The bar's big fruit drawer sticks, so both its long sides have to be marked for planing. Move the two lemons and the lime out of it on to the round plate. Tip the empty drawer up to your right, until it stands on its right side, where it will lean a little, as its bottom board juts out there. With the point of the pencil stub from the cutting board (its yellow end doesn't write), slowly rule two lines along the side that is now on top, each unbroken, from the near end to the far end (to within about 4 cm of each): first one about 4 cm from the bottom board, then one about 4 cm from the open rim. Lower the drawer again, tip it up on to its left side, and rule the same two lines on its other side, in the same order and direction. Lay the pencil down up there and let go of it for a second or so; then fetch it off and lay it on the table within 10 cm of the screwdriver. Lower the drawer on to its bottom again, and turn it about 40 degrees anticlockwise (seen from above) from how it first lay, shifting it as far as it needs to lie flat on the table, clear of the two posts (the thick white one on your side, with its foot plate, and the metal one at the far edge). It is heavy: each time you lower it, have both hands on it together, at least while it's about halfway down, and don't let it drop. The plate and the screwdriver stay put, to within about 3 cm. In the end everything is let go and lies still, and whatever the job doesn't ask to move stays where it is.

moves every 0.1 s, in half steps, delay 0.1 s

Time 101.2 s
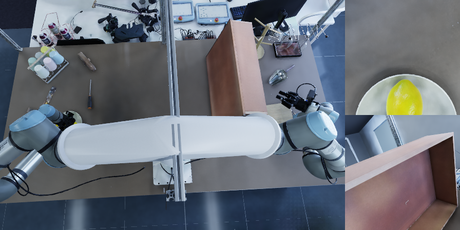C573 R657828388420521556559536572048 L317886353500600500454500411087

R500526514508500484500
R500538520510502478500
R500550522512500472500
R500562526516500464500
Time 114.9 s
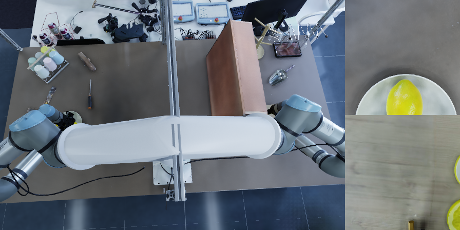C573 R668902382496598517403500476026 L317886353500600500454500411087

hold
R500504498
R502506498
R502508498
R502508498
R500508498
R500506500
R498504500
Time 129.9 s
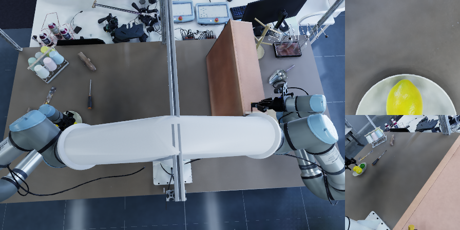C573 R602793357428566522562547563007 L317886353500600500454500411087

R498508506
R498508506
R498506506
R498506506
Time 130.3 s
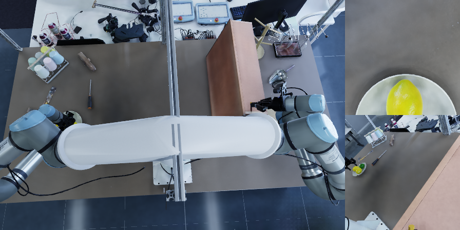C573 R602794357428566522562547563007 L317886353500600500454500411087

R500504504
R500504504
R500502504
R502502504
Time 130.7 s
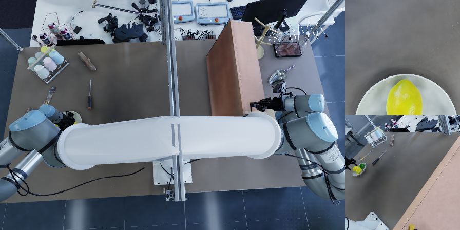C573 R602794358428566522562547563007 L317886353500600500454500411087

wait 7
R500502514
R500502526
R500502538502502500493
R500500540
R498500544502504498493
R498500546
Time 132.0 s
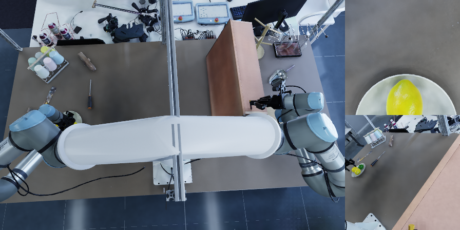C573 R602795362428566522562547563007 L317886353500600500454500411087

R498500550502504498493
R500500546
R500500546502504498493
R500500548
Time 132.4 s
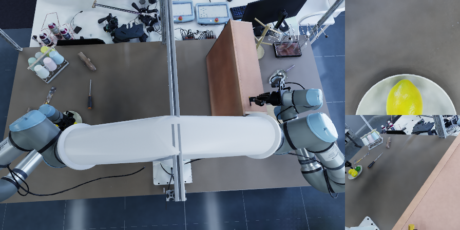C573 R601795366429566523563546562007 L317886353500600500454500411087

R500500550502506498493
R498500546
R498500546
R498500548502504498493
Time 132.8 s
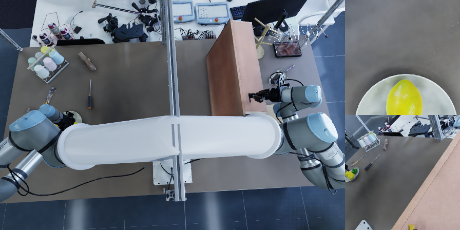C573 R601795371430567525565545561007 L317886353500600500454500411087

R498500550
R498500546502504498493
R500500546
R500498548502506498493
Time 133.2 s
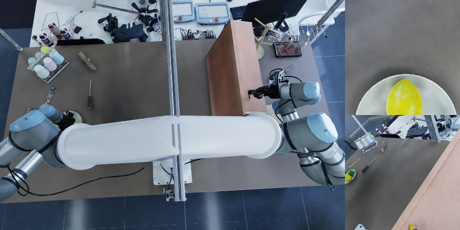C573 R601795377431567526566544561007 L317886353500600500454500411087

R500498550502506498493
R500498546
R498500546
R498500548502504498493
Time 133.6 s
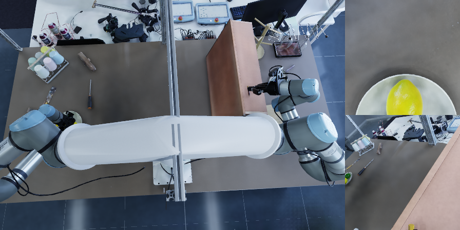C573 R601795382432567528567544560007 L317886353500600500454500411087

R498500550
R498500546
R500500546502504498493
R500500548
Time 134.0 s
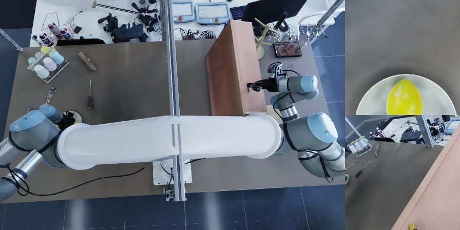C573 R600795387432568529568543559007 L317886353500600500454500411087

R500500550504504498493
R500498546
R498498546502504498493
R498498548502504498493
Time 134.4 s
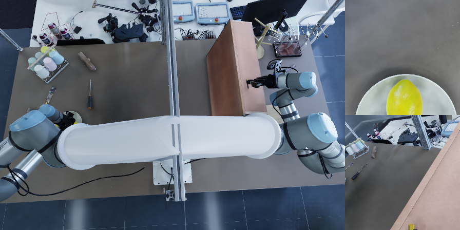C573 R600795393433568531570542558007 L317886353500600500454500411087

R498498550
R500500546502504498493
R500500546
R500500548502506498493
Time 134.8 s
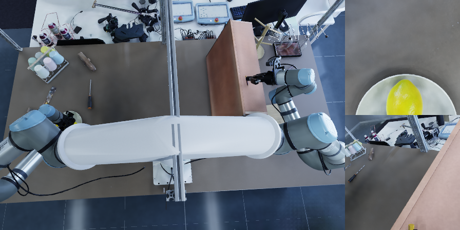C573 R600795398434568532571541558007 L317886353500600500454500411087

R500498550502506498493
R498498546
R498498546
R498500546502504498493
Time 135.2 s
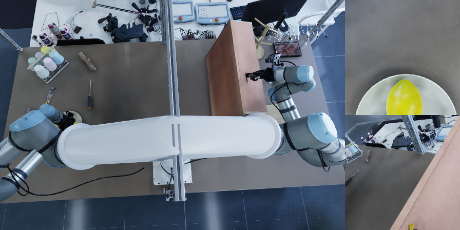C573 R600795403435568534572540556007 L317886353500600500454500411087

R498500548
R498500544
R498500546502504498493
R498500548
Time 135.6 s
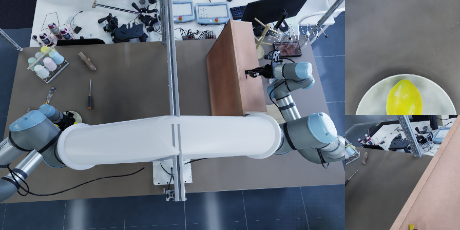C573 R600795408436569535573539556007 L317886353500600500454500411087

R498498550502504498493
R498498546
R498498546502504498493
R498498548
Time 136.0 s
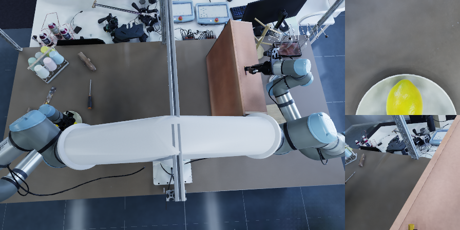C573 R599795414437569536574539555007 L317886353500600500454500411087

R498500550504504498493
R498500546
R498500546502504498493
R498500546
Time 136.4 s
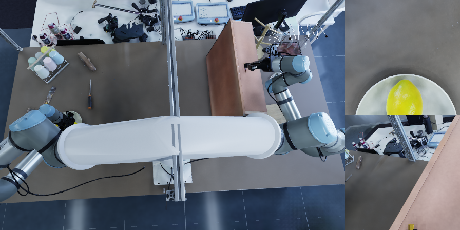C573 R599795419438569538575538554007 L317886353500600500454500411087

R498500548502504498493
R498498544
R498498546502504498493
R498498548
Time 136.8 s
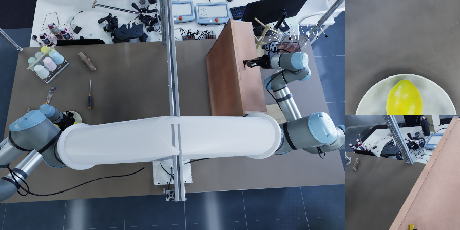C573 R599795424439569539576537553007 L317886353500600500454500411087

R498498550502504498493
R498500546
R498498546502504498493
R498500548
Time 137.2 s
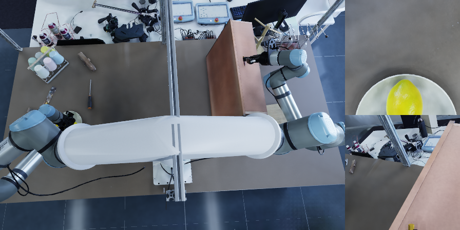C573 R599795429440569540577536552007 L317886353500600500454500411087

R498498550502504498493
R498500544
R498500546502504498493
R498500546502504496493
